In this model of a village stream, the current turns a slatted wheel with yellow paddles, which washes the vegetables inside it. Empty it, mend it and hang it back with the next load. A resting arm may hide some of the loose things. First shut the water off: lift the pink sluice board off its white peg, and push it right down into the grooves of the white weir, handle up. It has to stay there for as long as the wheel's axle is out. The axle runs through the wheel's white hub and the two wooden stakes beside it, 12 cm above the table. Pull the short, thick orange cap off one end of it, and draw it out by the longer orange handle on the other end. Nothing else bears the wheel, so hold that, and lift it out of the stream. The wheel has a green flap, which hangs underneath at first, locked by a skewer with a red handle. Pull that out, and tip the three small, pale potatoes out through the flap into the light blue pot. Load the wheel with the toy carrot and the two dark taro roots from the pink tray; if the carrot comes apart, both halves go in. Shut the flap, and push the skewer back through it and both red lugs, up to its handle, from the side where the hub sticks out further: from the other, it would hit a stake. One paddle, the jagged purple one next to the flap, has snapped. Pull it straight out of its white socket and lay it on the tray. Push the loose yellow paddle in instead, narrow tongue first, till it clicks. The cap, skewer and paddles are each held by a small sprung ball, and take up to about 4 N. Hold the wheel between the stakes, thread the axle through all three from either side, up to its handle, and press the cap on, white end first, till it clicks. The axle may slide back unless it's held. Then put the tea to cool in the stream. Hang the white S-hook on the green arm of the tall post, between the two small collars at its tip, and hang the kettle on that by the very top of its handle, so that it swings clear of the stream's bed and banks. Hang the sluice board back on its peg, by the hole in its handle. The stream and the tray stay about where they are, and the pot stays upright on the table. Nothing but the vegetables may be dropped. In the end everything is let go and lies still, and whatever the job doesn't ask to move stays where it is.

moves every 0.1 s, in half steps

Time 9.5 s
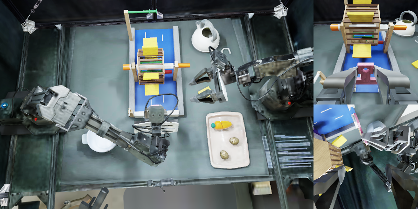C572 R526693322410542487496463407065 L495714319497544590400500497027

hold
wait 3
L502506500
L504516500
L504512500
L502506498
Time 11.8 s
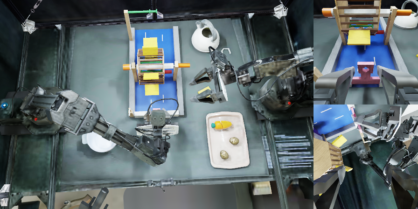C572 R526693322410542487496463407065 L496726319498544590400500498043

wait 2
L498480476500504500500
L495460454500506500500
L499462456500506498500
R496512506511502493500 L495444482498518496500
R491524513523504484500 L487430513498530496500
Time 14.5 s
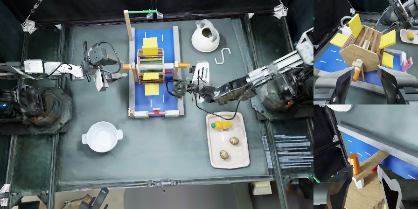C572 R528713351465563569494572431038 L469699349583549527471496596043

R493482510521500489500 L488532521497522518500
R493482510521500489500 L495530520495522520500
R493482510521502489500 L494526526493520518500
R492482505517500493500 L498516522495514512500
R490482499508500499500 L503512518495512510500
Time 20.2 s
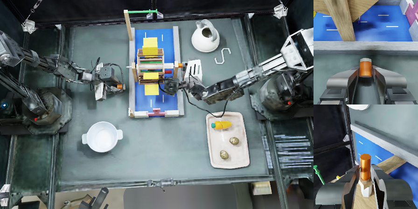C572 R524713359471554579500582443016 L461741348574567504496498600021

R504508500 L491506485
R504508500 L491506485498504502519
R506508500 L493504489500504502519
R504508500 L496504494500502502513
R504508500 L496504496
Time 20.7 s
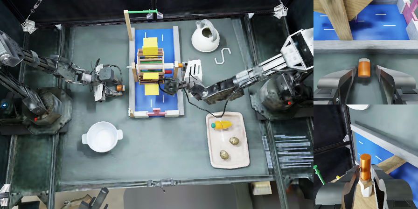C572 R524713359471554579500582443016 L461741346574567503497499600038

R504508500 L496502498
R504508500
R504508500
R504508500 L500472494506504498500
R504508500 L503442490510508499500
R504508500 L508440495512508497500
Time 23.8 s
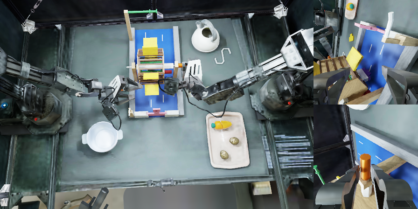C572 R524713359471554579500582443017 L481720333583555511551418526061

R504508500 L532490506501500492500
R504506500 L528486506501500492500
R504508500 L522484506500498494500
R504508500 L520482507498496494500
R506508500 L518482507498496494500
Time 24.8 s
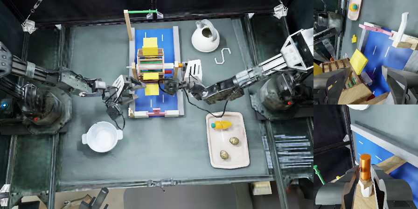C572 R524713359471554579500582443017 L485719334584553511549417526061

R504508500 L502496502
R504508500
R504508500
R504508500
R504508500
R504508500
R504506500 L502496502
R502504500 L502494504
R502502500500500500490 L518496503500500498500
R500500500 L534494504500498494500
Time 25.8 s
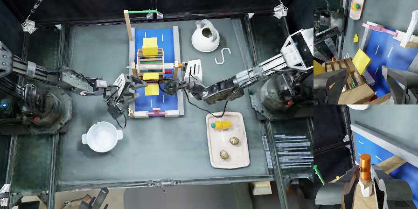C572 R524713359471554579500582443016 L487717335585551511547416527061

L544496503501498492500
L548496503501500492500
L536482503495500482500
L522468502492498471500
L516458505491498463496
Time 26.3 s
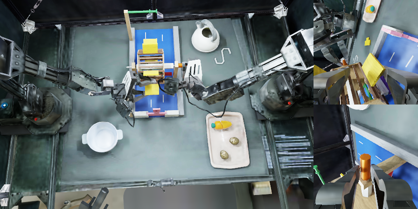C572 R524713359471554579500582443016 L496712336592538512533411530061

L510460507491496463500
L500480504494498477500
L498486504493500481491
L498488506491500479491
L497490508491500479495
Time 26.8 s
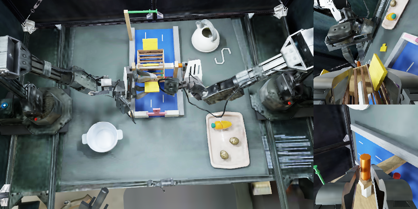C572 R524713359471554579500582443016 L498705338598518511513408536051

L498492506493500481489
L496496504493500485489
L496496506493500485494
L496496506495500486500
L494500504497500490500
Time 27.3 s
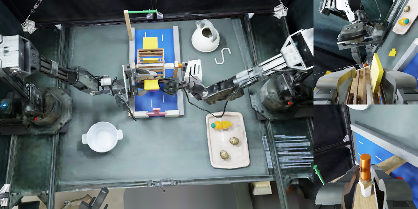C572 R524713359471554579500582443016 L499701339599504511499408540040

L494504500
L494506498
L492508499
L492510499
L492510499498500504460
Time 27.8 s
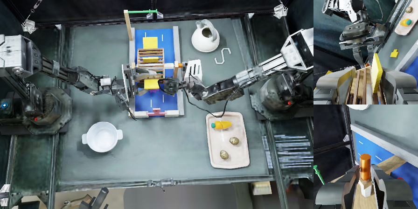C572 R524713359471554579500582443016 L499701340599503511498409541040

L494506498498500502460
L496506498500500502474
L498502498500500502494
L500500500500500500494
L500500500500500500494
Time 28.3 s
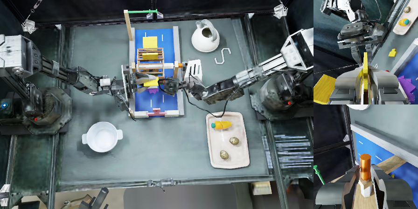C572 R524713359471554579500582443016 L498702339599504511499409541006

L500496500
L500494498504500498494
L500492498
L500492500
L502492500
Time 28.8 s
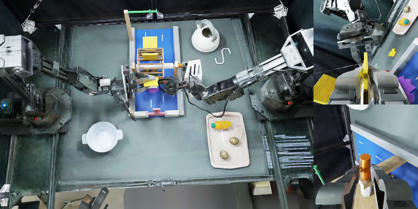C572 R524713359471554579500582443016 L498702339599504511499409541006

L502492498
L502492498
L502492498
L502492500
L502494500
L502492500
L500494500
L500496498
L502496500
L502496500
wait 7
R500500500500500500508
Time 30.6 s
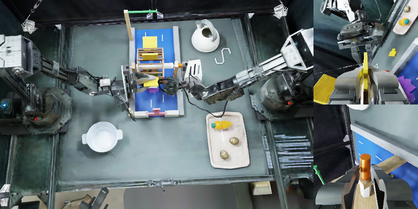C572 R524713359471554579500582443016 L498702339599504511499409541006

hold
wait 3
R510502501
R520502501
R532500502
R542502501498502500500
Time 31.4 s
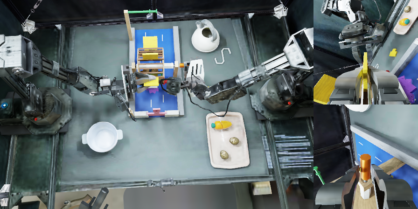C572 R527713359470555578500582443017 L498702339599503511499408540006

R546502501
R550502500
R558502502
R562500502
R566500501
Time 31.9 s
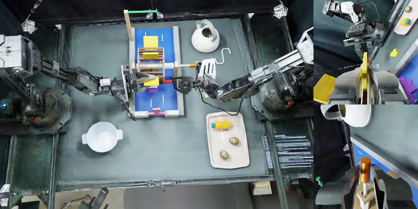C572 R538714360472556578500581442016 L498701339599503511498408540006

R568498501
R564496499
R556494500
R544494499
R526496500
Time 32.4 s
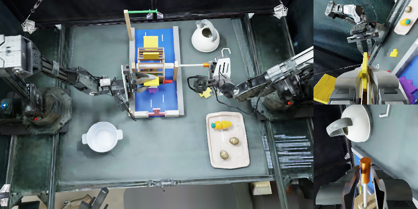C572 R551714360473556578500581442016 L498701339599503511498408540006

R520494497
R520496497
R520494497
R518496499
R518496499
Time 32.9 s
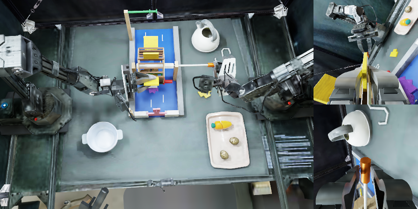C572 R555714360473556578500581442016 L498701339599503511498408540006

R516496499
R516494499
R510494499
R504494498
R500496500
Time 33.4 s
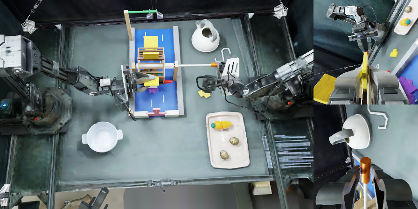C572 R558714360473556578500581441016 L498701339599503511498408540006

R500496498
R500496498
R498494500
R498494500
hold
hold
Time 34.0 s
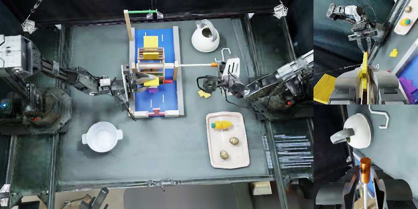C572 R558714360472555578500582442016 L498701339599503511498408540006

hold
hold
R500500500500500500490
hold
hold
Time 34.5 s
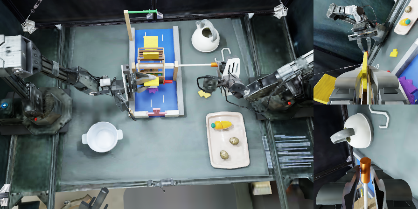C572 R558714360472555579500582442016 L498701339599503511498408540006

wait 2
R520500501
R542500503
R556502502
R560502502
R560502502
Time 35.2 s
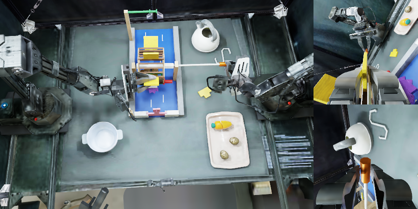C572 R567714360471555578500582443016 L498701339599503511498408540006

R562502504
R558504502500500498490
R554504502
R550504502
R546502503
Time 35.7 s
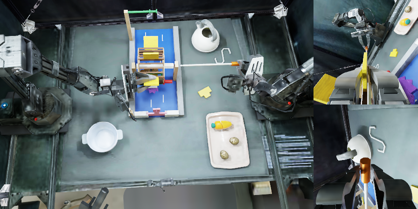C572 R579713361470555578500582442016 L498701339599503511498408540006

R536512503490508499490
R524520500480514501490
R512526499472522500490 L500476500500500498494
R504528498468526500490 L500452498500498496494
R494524496468526502490 L499428490
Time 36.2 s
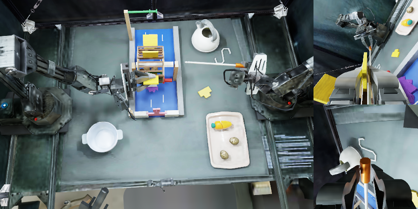C572 R583719360479567571491571430016 L498697339599503512498408540006

R490522493468522504490 L499416482
R488516493474516502490 L502424478
R490516493474514504490 L502420478
R490516493472510506490 L500416476
R490514493472510506490 L500416474
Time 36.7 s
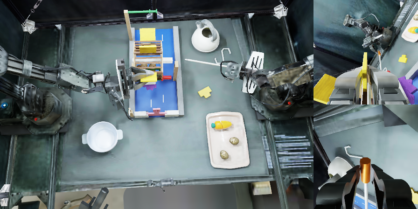C572 R583724359485581557481554418016 L496683335599503513498408540006

R488514495471508508490 L493428455502502494494
R488514495469506510490 L486438443504502494494
R488512495471504510490 L482446437504502496494
R490514497471506510490 L477460432504502498494
R492516497471504510490 L471472430504502498494
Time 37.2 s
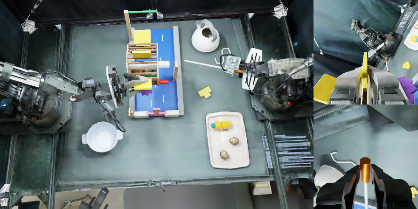C572 R582727358482590539476535409016 L492672323599501512497406534006

R492516497471506510490 L469480426506502498494
R494516498471506510490 L465488427508502499494
R494518498469508510490 L461494427508502501494
R496520498469508510490 L461496431508502501494
R494530498471508510490 L457502431508502501494
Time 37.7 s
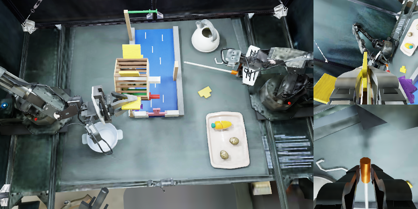C572 R582731357477595519473513404016 L483670306600500510497404526006

R494538498475508508490 L457506433510502499494
R496542498477508508490 L455508433510504499494
R496540502485506507490 L455516435512504501494
R496542502492506503490 L453526434516504501494
R496540502496504502490 L452530436516502501494
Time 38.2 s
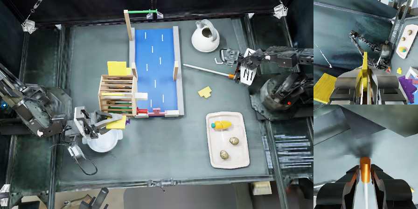C572 R582740356474596509470501405016 L472672292600498508497402518006

R498526502 L452540440518502501494
R498512502 L450544444518504501494
R498504502 L450546448518504501494
R500504500500502502520 L449552452518504499494
R500504502500502502520 L451558456518504499494
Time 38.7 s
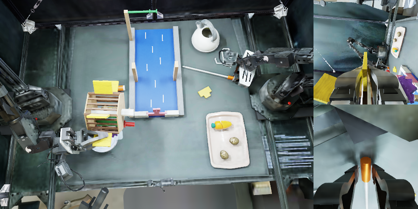C572 R581742356474596509470500405026 L461681281600498506497400507006

R498502502500502500514 L451558460518504499494
L452562465518504499494
L452566468516504499494
R498498502 L454566473516504499494
R488472495500500504500 L469544482512504499494
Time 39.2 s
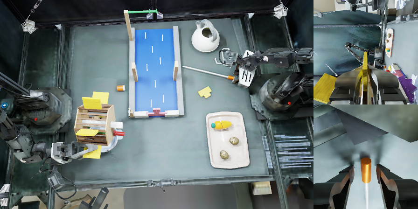C572 R582742356474596508469500405034 L451694274600497503497400497006

R477444488 L484522493508502499494
R473438488502496506500 L496508500
R456450477503494508500 L498504500
R438462469503494512500 L500504498
R425466461505490514500 L500504498
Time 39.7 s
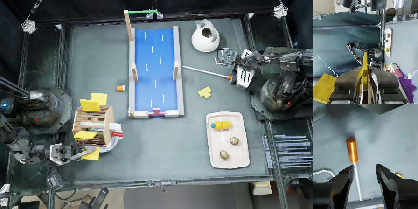C572 R574733351469595508469498405034 L450696274600497503497400495006

R444474474505492510500
R444476474505492510500
R436474469503496512500
R423470460505494516500
R444476472505492512500
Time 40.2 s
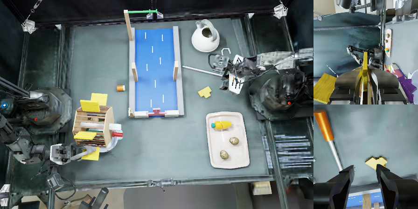C572 R562729344463592509472498404034 L450696274600497502497400494006

R442474472505492512500
R434472469503496512500
R421468456503492516500
R442474470503492512500
R442474470505492512500
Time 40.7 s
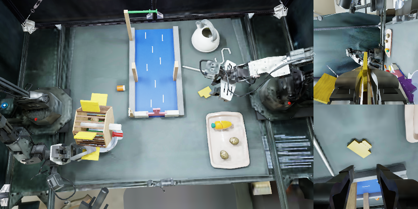C572 R551726337457590510474498403034 L450696274600497502497400494006

R432472465505494514500
R421468452505492516500
R442474466503492514500
R442472468503494514505
R432470465503496514505
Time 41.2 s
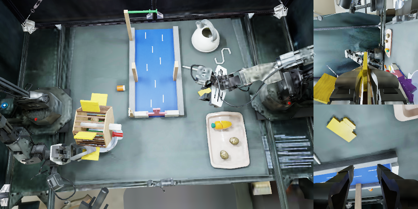C572 R540724331450586511475498403037 L450696274600497502497400495006

R421468452503492516500
R444474466503492512500
R442472466503492514500
R433470461503494514500
R421464450503492518500
